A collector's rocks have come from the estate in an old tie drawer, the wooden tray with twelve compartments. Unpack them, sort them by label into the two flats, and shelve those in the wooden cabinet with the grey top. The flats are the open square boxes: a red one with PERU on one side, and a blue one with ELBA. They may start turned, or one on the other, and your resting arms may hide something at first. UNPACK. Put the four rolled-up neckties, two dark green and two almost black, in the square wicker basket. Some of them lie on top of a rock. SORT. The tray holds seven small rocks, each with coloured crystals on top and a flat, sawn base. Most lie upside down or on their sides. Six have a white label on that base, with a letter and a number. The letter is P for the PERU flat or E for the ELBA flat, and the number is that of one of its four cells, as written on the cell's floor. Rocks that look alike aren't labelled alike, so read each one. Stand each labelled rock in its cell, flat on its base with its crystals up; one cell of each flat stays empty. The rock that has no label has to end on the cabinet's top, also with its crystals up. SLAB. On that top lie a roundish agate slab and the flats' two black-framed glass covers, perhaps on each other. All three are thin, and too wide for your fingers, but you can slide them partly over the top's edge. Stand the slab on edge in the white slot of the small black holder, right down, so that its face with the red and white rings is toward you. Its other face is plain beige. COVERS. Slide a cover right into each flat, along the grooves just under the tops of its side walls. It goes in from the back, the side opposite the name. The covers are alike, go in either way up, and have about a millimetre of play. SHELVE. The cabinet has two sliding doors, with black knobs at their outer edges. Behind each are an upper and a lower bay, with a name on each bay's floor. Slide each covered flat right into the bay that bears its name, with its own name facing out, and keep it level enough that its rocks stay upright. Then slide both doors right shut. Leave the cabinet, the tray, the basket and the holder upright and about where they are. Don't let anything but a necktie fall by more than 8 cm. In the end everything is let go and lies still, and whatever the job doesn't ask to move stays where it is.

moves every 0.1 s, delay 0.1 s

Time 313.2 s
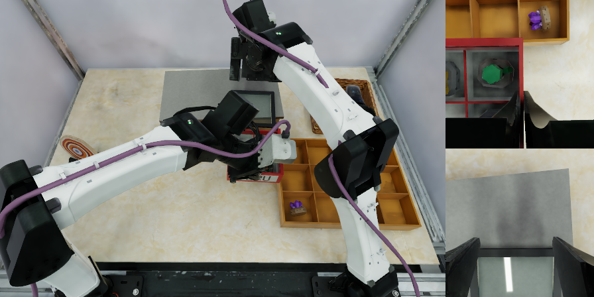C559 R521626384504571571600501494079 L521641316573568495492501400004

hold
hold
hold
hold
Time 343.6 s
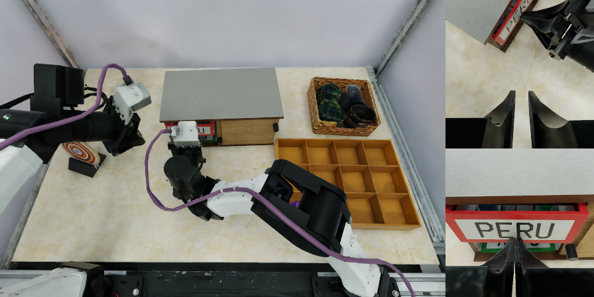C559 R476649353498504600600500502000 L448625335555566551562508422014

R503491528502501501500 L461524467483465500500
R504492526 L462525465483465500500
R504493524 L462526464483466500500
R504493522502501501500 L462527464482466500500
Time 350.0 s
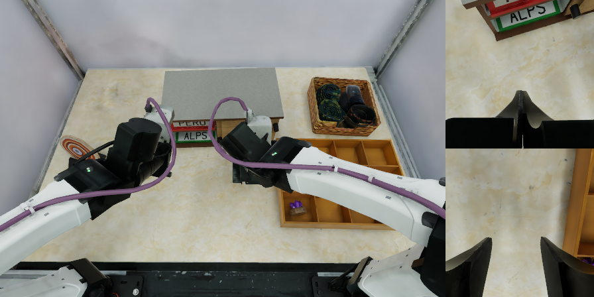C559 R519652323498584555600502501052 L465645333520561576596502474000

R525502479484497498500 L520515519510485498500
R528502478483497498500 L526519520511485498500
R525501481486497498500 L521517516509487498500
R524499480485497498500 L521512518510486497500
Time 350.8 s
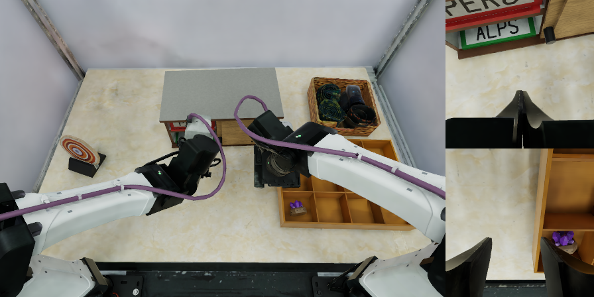C559 R532654315499595530600501499052 L484657340511552585599504484000

R523498477484495499500 L525500522514486495500
R526498477483496499500 L529502523514486495500
R523498480486496499500 L525505518511487496500
R522498479485496500500 L516502514510488497500
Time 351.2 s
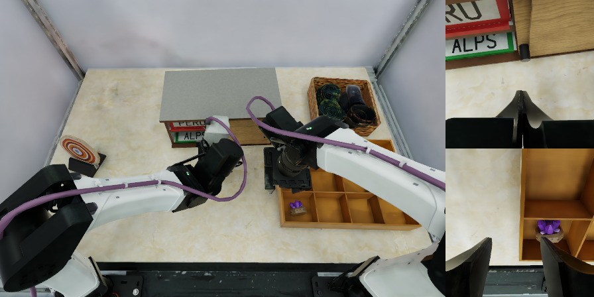C559 R538655312499598518600501499052 L494661345508545589599502490000

R521498479485496500500 L510498513509489497500
R521498479485496500500 L508498511508490497500
R520498480486496499500 L506501509507491498500
R516499481488496499500 L504502506506492499500
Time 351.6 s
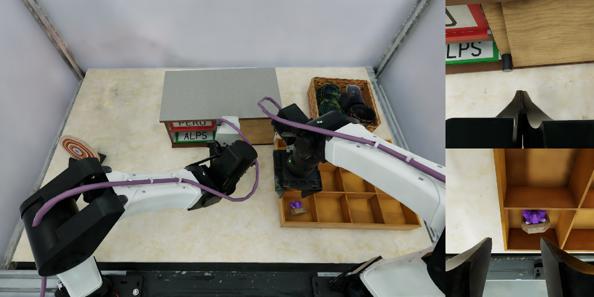C559 R543654309498600508600502499052 L499661348505540591600500494000

R512499484490496499500 L501501504505492500500
R511500486491497499500 L498499503504493500500
R511500486490497499500 L496497503504493499500
R513500486490498499500 L494498502503493500500
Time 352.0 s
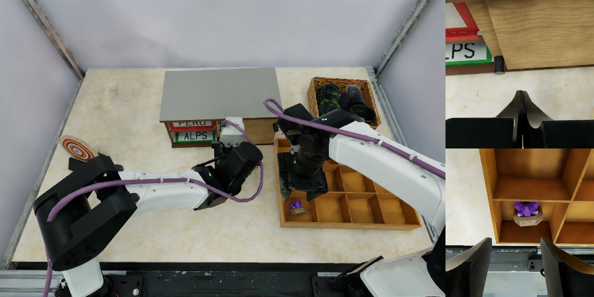C559 R545654307498600503600502500052 L501662348504538592600500495000

R514501485489498499500 L494499502503494500500
R511500486490497499500 L494499502503494500500
R508500488492497499500 L495500501502495500500
R506500489493497499500 L496500501502496500500
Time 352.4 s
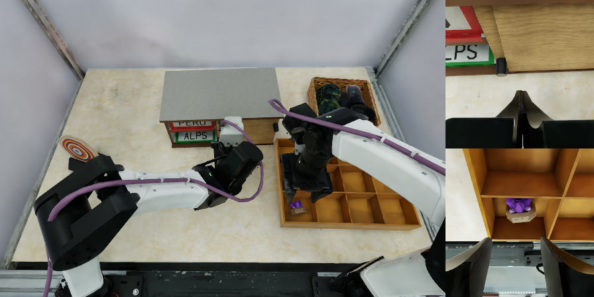C559 R547654306499600499600501500052 L500661349501537593600500499000

R505500490494498499500 L498500500
R505500491494498499500
R505500491495498499500
R504499492495498500500
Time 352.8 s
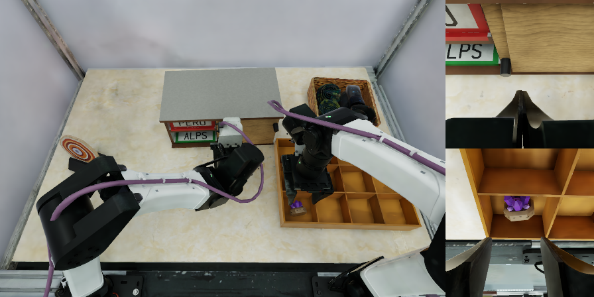C559 R548655305499600496600501501052 L499661349499535593600500502000

R503499495497499500500
R501499497
hold
hold
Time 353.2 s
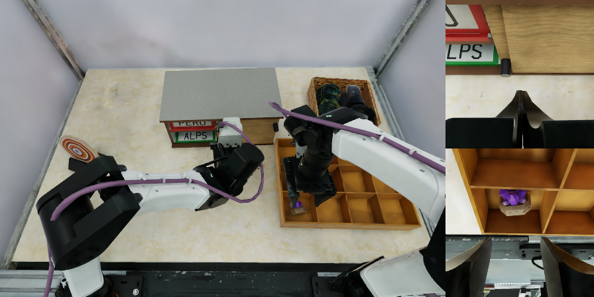C559 R549654303500600493600501502052 L499661349499535594600499502000

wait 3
R498504503 L501503503
R497508505502501501500 L502505506
R496517506 L501509512
R495524507503501502500 L501512518
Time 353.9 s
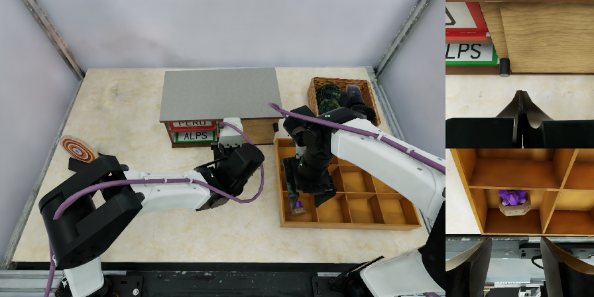C559 R549655304499600493600501502052 L500663349499535594600499502000

R496531506502501501500 L500512521
R497533505 L496511525
R497529506503501501500 L495506522
R497526505503501501500 L496502518499502501500
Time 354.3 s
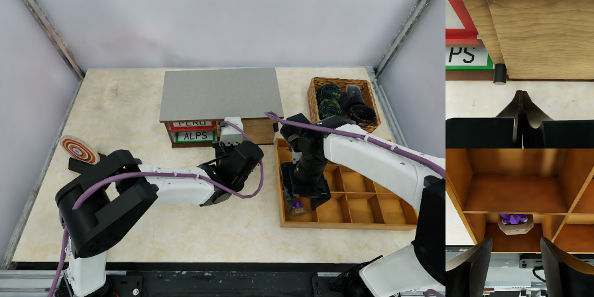C559 R549664303500600491600500502052 L499667355498536593600500503000

R497519505503501501500 L499499512
R498515504503501501500 L500498508
R499510503 L499500505
R499507502 L499501504
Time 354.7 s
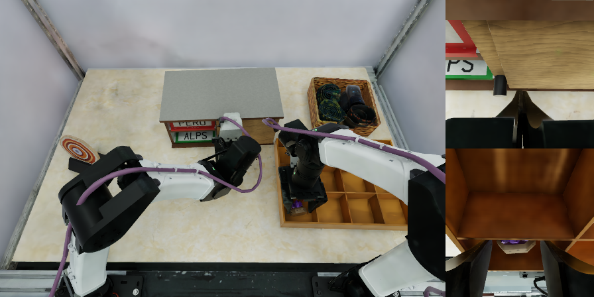C559 R548668303500600492600500502052 L499667356498535594600499502000

R499505502 L495500505499502500500
R499504502 L492500506
R499504501 L484500506
R499504501 L477500505
